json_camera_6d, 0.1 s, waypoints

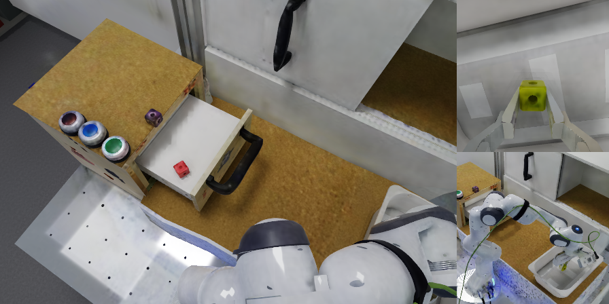R 501 341 841, -9 41 91, 68 -64 36, 33. Camera 954, 0 -44 -90
{"arm": {"position": [0.501, 0.341, 0.841], "rotation": [-0.724, -0.652, 0.223, 0.683, -0.635, 0.360], "gripper": 0.033}}

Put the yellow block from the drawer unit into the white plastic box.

{"arm": {"position": [0.502, 0.337, 0.848], "rotation": [-0.741, -0.646, 0.185, 0.666, -0.672, 0.323], "gripper": 0.000}}
